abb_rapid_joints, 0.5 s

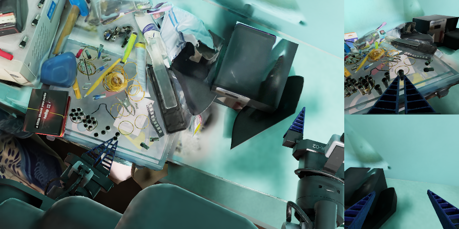R joints 11 -19 5 -136 -11 40 -82, 436 -218 193, 95 15 -26, 15 -99 -1, 103. L joints 41 42 -41 -117 -123 43 -39, 210 195 85, 97 -18 -18, -19 -98 -10, 10. Camera 129 7 1084, 19 9 -98, 41 -91 0
T_ROB_R: MoveAbsJ [11.1,-18.8,4.7,-135.8,-11.0,39.9,-81.9], vmax, fine, tool0;
T_ROB_R: g_MoveTo 103.4;
T_ROB_L: MoveAbsJ [40.6,42.4,-41.3,-116.9,-123.0,42.6,-38.6], vmax, fine, tool0;
T_ROB_L: g_MoveTo 10.3;

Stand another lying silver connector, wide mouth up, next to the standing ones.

T_ROB_L: MoveAbsJ [38.9,41.4,-42.2,-113.6,-123.8,43.7,-40.1], vmax, fine, tool0;
T_ROB_L: g_MoveTo 0.0;
